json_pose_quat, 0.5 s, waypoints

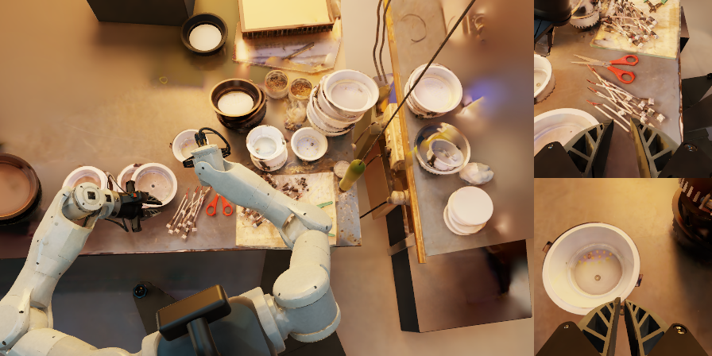R 541 -124 66, 49 -1 -87, -8 -100 -4, 4. L 417 65 128, -11 -60 -79, -98 18 0, 18. Camera 5 -115 1377, 28 -12 -95, -39 -92 0
{"right": {"position": [0.541, -0.124, 0.066], "rotation": [0.007, -0.966, 0.045, -0.255], "gripper": 0.004}, "left": {"position": [0.417, 0.065, 0.128], "rotation": [0.248, 0.607, -0.726, 0.206], "gripper": 0.018}}

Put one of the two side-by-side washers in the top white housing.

{"right": {"position": [0.582, -0.102, 0.054], "rotation": [0.004, -0.965, 0.034, -0.261], "gripper": 0.000}}
